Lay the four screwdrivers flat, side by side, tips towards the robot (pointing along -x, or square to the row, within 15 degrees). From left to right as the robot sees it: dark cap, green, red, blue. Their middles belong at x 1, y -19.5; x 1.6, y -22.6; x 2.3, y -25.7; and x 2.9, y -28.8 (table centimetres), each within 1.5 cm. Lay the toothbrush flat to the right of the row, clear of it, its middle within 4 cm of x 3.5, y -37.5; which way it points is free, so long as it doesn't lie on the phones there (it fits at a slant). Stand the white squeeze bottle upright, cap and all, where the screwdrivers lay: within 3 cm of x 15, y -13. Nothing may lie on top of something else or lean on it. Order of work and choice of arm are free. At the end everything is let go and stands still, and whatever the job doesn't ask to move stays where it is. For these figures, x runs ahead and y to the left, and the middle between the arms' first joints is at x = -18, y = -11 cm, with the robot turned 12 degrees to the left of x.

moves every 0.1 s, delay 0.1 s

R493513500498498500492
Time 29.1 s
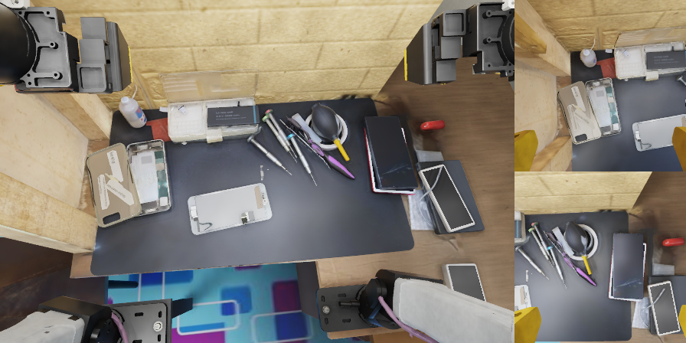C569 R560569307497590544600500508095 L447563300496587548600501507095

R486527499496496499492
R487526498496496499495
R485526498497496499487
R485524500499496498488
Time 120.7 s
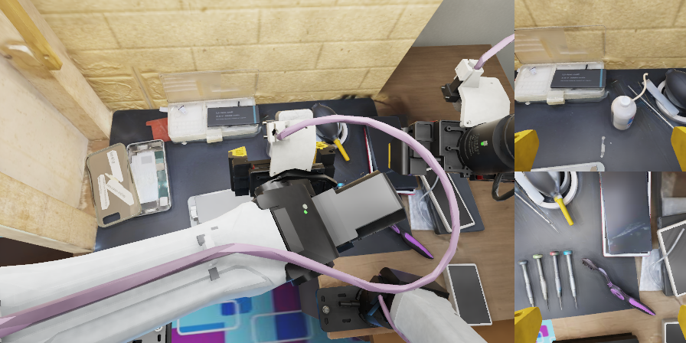C569 R564594287501596529600501495093 L507599296488551585599501514093

L500498500
L500498500
hold
hold
hold
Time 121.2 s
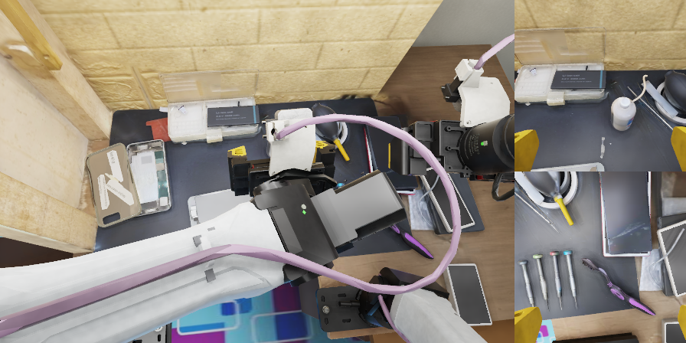C569 R564594287501596529600501495093 L506599296488551585599501514093

hold
hold
hold
hold
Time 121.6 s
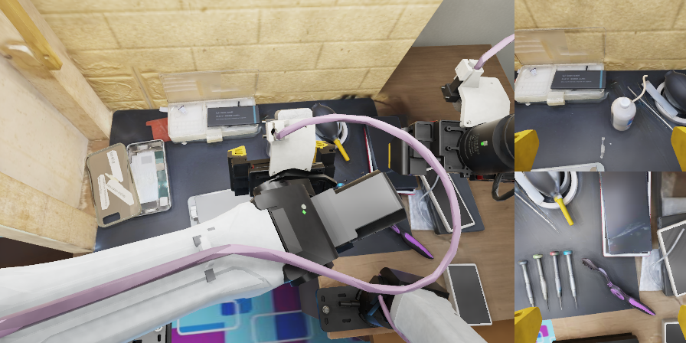C569 R564594287501596529600501495093 L506599296488551585599501514093

hold
hold
hold
hold
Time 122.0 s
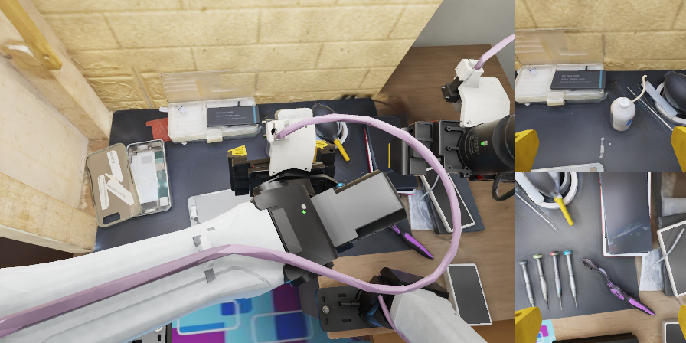C569 R564594287501596529600501495093 L507599296488551585599500514093

hold
hold
hold
hold
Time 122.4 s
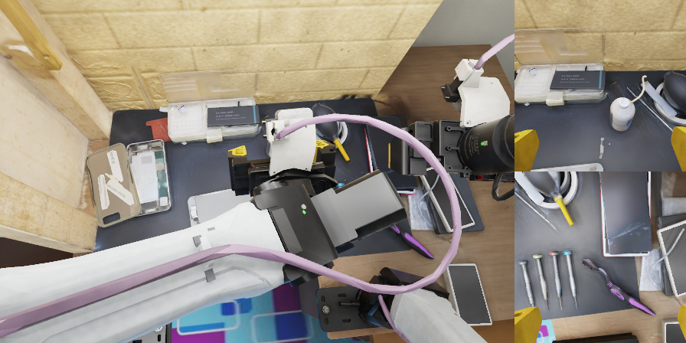C569 R564594287501596529600501495093 L507599296488551585599500514093

done
